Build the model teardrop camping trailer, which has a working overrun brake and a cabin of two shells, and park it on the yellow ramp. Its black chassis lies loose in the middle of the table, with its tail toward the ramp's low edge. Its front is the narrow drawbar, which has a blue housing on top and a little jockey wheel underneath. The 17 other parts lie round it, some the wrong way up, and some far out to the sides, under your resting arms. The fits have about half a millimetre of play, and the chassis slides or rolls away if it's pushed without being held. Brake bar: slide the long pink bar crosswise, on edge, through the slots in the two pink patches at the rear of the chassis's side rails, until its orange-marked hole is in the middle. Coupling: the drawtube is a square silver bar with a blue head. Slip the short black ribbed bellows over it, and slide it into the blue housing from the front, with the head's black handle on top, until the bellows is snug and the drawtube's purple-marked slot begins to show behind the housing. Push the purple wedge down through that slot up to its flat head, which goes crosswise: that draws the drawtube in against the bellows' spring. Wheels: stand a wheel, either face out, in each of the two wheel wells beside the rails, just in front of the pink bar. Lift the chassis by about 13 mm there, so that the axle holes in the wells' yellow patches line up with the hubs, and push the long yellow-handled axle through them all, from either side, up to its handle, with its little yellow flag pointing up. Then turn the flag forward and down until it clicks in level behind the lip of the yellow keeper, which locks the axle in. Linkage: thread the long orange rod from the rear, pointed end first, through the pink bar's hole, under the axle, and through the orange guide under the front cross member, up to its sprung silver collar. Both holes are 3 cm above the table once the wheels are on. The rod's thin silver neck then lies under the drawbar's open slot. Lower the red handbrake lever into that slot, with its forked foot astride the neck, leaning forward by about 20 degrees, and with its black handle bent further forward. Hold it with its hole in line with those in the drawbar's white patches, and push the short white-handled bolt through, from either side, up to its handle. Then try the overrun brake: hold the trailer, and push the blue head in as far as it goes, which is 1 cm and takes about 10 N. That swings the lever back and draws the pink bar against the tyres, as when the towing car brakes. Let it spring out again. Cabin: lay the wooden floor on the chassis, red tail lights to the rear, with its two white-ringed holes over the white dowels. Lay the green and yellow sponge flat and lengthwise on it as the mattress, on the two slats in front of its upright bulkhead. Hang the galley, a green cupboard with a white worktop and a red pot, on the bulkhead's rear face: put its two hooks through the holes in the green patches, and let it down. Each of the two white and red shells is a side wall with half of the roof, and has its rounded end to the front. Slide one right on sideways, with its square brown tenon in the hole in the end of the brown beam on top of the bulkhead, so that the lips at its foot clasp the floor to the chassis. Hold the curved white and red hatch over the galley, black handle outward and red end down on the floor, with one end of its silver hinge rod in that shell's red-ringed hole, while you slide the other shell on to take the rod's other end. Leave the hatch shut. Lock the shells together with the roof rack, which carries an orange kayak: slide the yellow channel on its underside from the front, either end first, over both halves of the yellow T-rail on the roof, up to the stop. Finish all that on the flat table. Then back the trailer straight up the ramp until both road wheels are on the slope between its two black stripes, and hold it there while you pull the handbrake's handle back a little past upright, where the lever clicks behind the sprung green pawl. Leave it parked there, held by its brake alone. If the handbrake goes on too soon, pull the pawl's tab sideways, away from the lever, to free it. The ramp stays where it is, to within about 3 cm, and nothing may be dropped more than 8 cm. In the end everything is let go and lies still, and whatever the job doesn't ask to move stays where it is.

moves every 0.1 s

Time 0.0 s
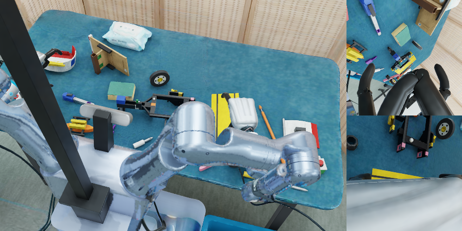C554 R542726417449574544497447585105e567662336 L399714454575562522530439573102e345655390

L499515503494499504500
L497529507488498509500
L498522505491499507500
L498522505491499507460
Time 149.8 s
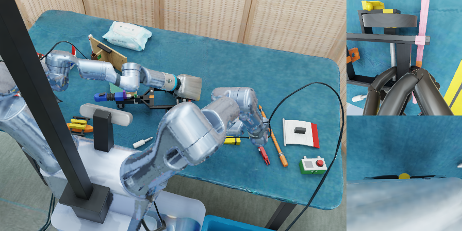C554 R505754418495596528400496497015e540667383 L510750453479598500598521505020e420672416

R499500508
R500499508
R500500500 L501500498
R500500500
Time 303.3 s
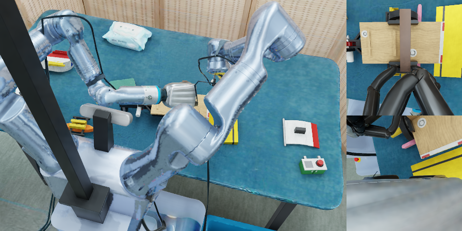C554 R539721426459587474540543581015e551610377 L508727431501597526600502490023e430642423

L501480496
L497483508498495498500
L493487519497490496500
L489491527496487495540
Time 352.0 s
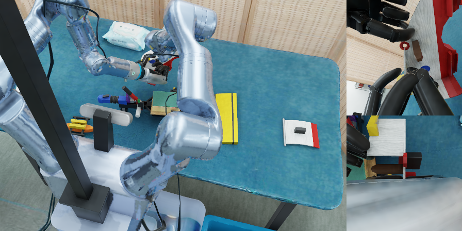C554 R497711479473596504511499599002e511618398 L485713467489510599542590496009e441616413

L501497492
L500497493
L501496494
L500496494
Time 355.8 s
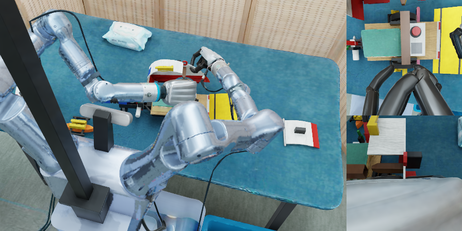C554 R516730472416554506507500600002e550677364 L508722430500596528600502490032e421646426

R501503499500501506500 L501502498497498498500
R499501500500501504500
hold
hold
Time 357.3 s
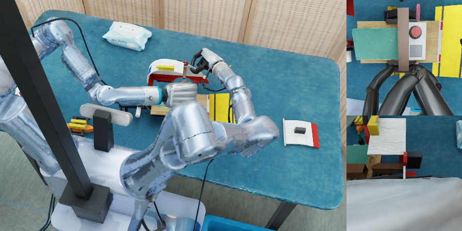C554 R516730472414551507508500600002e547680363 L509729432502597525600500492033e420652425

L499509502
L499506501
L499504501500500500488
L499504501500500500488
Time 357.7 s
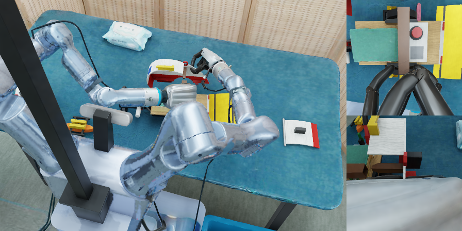C554 R516730472414551507508500600002e547680363 L509731432502597525600500492030e420654425

L499504501500500500495
L500504500
L500503500500500500475
L499502500500500500475
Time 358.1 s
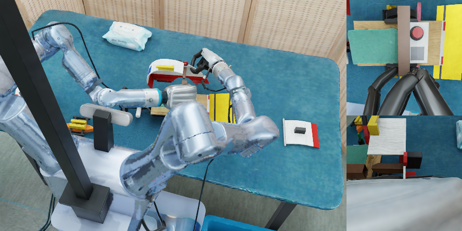C554 R516730472414551507508500600002e547680363 L509732432502597525600500492017e420655425

L499501500501500501487
L499501500501500501487
L499501500500500500487
R500502497
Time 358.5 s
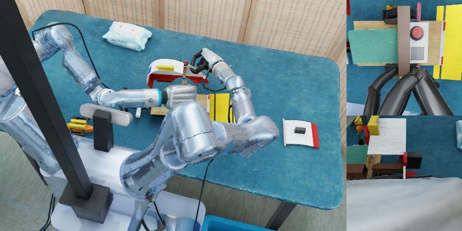C554 R516730472414551507508500600002e547680363 L509732432502597526600500492017e420655425

R500503495
R500503494 L499502500
R500502497e505496499
R501501499e504496501
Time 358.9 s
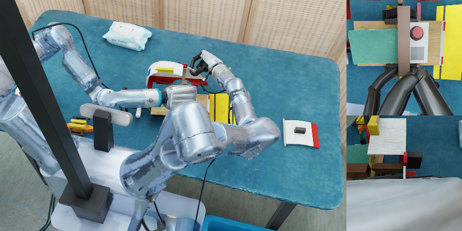C554 R515731470414551507508500600002e548680361 L509732432503597526600500492017e420655425

hold
hold
hold
R501500497499499499500
R502501494
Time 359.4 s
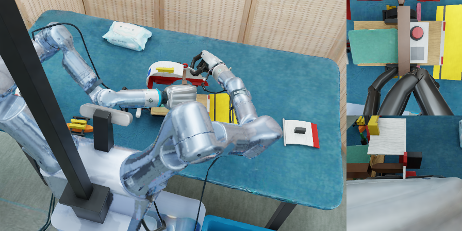C554 R516731470414550506508501600002e549679361 L509732432503597526600500492017e420655425

R502501493500498499500
R502501493
R500500493
R499500492
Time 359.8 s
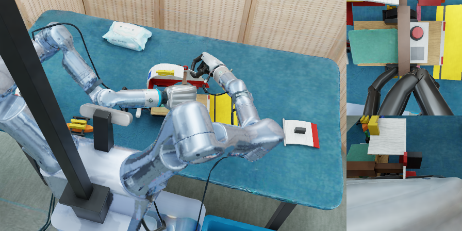C554 R516731467414551505506501600002e550679359 L509732432503597526600500492017e420655425

R500500492
R500500493
R499500493
R499500493
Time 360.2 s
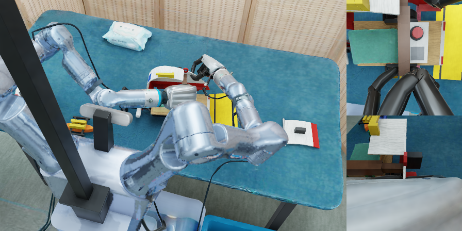C554 R516731465414551505507501600002e552679357 L509732432503597526600500492017e420655425

R499499493
R499499493
R500500500
R500500500 L498501502
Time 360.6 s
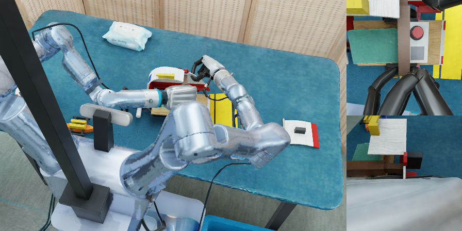C554 R516731464414551505507501600002e553679355 L509732432503597526600499491017e420655425

L498501502
L499501501
L499501501
L499501501
L498501501
L498501502
R499500497 L498501502
R499501494500500501500 L498501502
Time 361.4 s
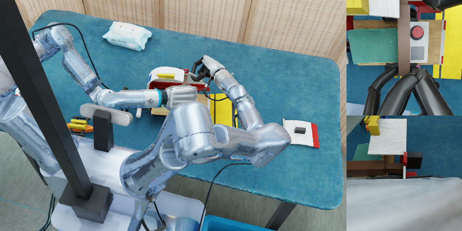C554 R516731463414551506507500600002e553678355 L509732432503597526600500491017e420655425

R498501492 L498501502
R497502491 L498501503
R500500500500500500500 L498502504
R500500500 L498502505
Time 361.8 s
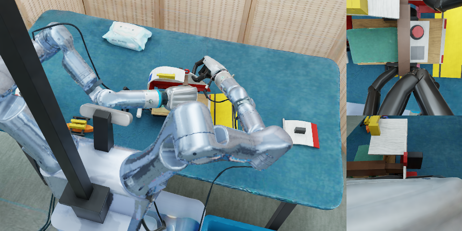C554 R517730462414550507508500600002e554679353 L509732431503597526600499490017e420655425

L497501505
L497501504
L497501504
L497501504
R499502499 L497501504
R499504499 L497501504
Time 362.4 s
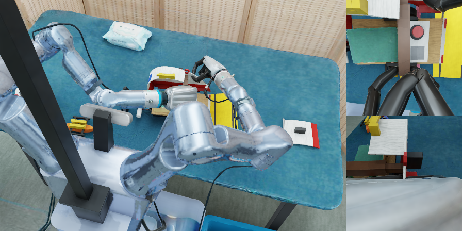C554 R517730462414550507508500600002e553679353 L509732431503597526600499491017e420655425

R498505499 L498501504
R498506499 L498501504
R499505499 L498501504
R499505498 L498501503
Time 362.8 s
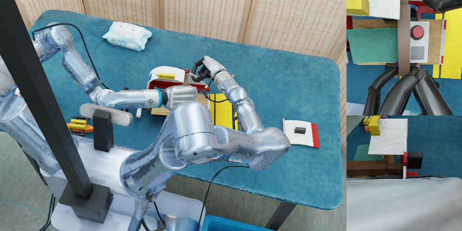C554 R517730463413550507508499600002e552680353 L509732432503597526600499491017e420655425

R499504498 L498501503
R499504498 L498501503
R499504498 L498501503
R499504498 L498501503
R499504498 L498501503
R499503498 L498501503
R499503498 L498501502
R499503498499497499500 L498501502
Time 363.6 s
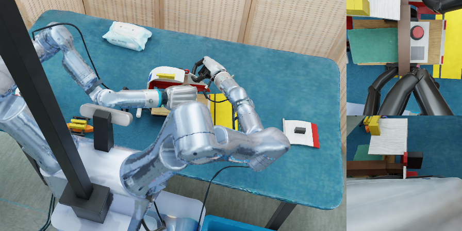C554 R516731462413550507507500600002e552680353 L509732432503597526600500491017e420655425

R499503496499497499500 L498501502
R499504493 L498501502
R500502495 L499501501
R501501495
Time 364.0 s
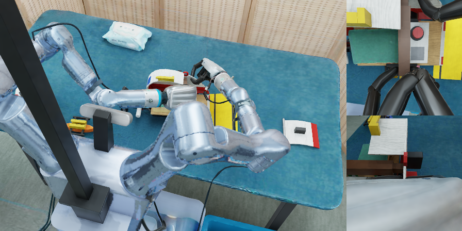C554 R516731460413550504505501600002e552680352 L509732432503597526600500492017e420655425

R501501495
R501501496
R501501495
R501501494
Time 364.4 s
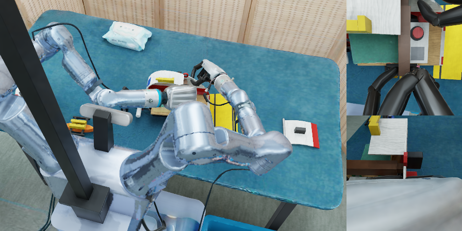C554 R516731459413550505506500600002e553680351 L509732432503597526600500492017e420655425

R500502495
R500502494 L499501502
R499502492 L498501502
R500500500500500500500 L498502503
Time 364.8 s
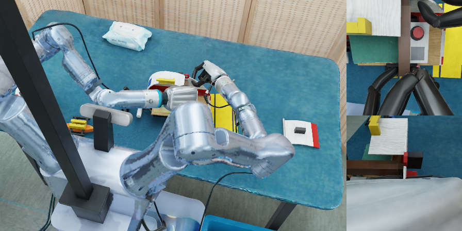C554 R517731457414550506507500600002e554680349 L509732431503597526600500490017e420655425

R500500500 L498502504
L498501504
L498501503
L498501504
L498501504
R499501499 L498501503
R499503499 L498501503
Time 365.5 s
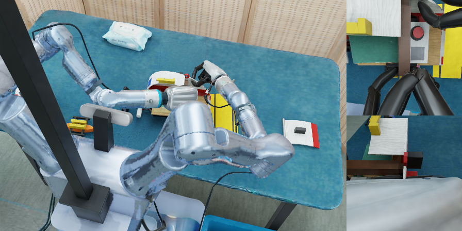C554 R516731457414550506507500600002e554680349 L509732431503597526600500491017e420655425

R499504499 L498501504
R499505498 L498501503
R499504498 L498501503
R499503498 L498501503
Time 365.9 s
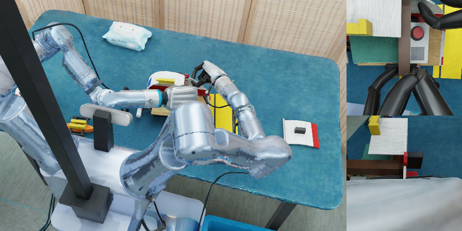C554 R516731457413550506507499600002e553681349 L509732432503597526600500491017e420655425

R499503498 L498501503
R499503498 L498501503
R499503498 L498501503
R499503498 L498501503
R499503498 L498501503
R499503498 L498501502
R500503499 L498501502
R499503496 L498501502
R499503494 L498501502
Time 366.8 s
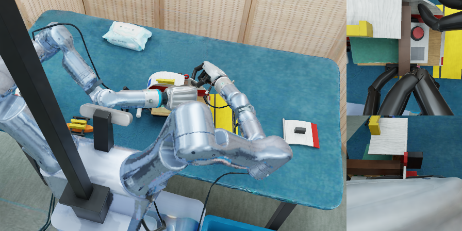C554 R516732457413549506507499600002e553681348 L509732432503597526600500491017e420655425

R499503492 L498501502
R499503492 L498501502
R499504492 L498501502
R499504491 L498501503
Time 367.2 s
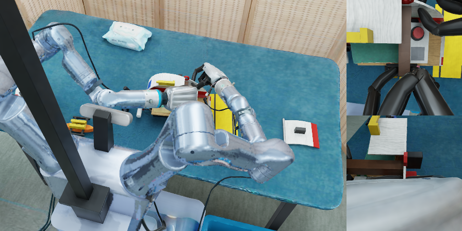C554 R516731455413550507508499600002e553681346 L509732431503597526600499490017e420655425

R500500500500500500500 L498502504
R500500500 L497502505
L497501505
L497501505
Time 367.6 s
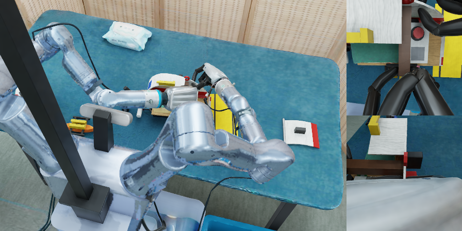C554 R517731455413550507508499600002e553681346 L509732431503597526600499490017e420655425

L497501505
R499501498 L497501505
R498502496 L497501505
R498503495 L497501505
R497505494 L497501505
R496505495 L497501506
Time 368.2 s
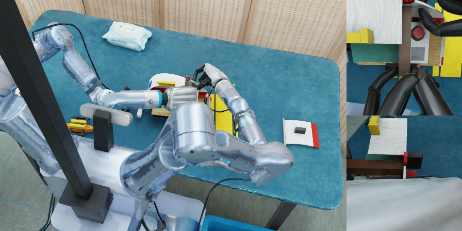C554 R517731454414549509509498600002e553682345 L509732431503597526600499490017e420655425

R496505495 L497501506
R496505495 L497501506
R496505496 L497501506
R496505496 L497501506
R496505496 L497501506
R496505495 L497501506
R496505495 L497501506
R496505496 L498501503500499501518
R496505496 L500500500500500500518
R496505496 L500500500500500500513
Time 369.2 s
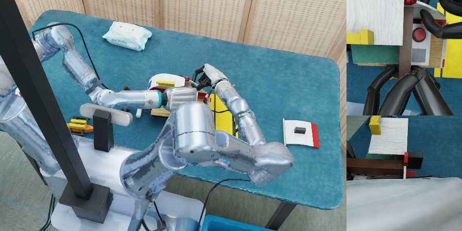C554 R517731454413549508508498600002e553682344 L509732431502597525600500491023e420655425

R497504497 L502498500
R498504497 L502494499
R498504497 L502490498
R498504497 L502484497
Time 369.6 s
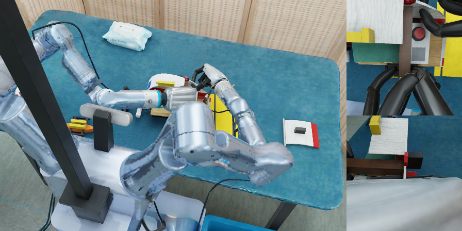C554 R516731454413549508508498600002e553682344 L508731430502597525600501490023e420653425

R498504497 L502481497
R498504497 L502478497
R498504497 L502476497
R498504497 L496474501499498496500
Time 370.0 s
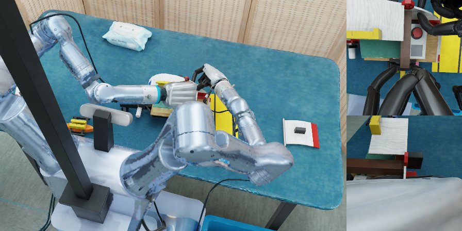C554 R516731454413549508508498600002e553682344 L508723429502597525600500491023e419649427

R498504497 L490473505498495493500
R499504497 L483476509497493491506
R499504497 L481479509497493490506
R499504497 L478483510497492489505e465515502
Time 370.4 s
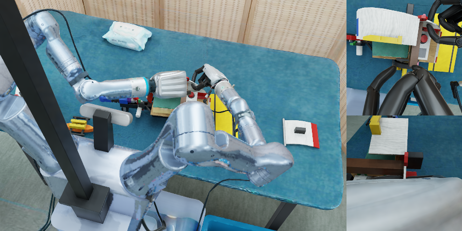C554 R516731454413549508508498600002e553682344 L500716432511597522599489500026e410649428

R498504497 L476485510496491489500e464518500
R498504497 L475486511495490488500
R499504497 L475486511496490487500
R499504497 L470488513496489486500
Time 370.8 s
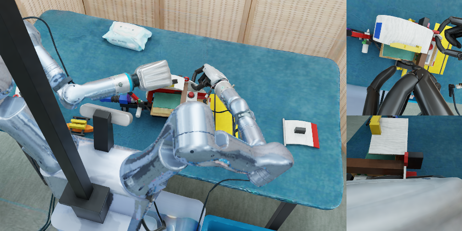C554 R516731454413549508508498600002e553682344 L490711436525595518595473515026e396656427

R499504497 L467489512495489485500
R499504497 L479492508497493491500
R499504497 L479493509498493491500
R499504497 L473492510496490487500
